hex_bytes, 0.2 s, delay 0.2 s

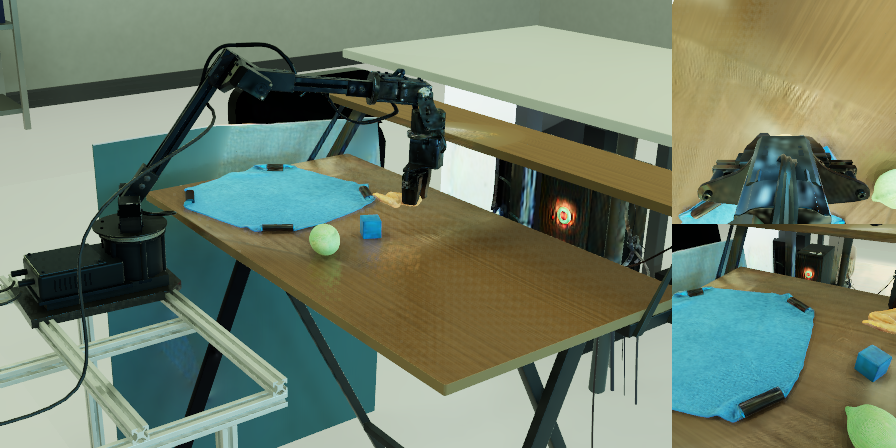R 124 470 1365, -2 100 0, -43 -1 -90, 25. Camera 528, 0 35 93, 100 0 0

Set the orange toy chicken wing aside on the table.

84793C8027FE7FB8D4C59
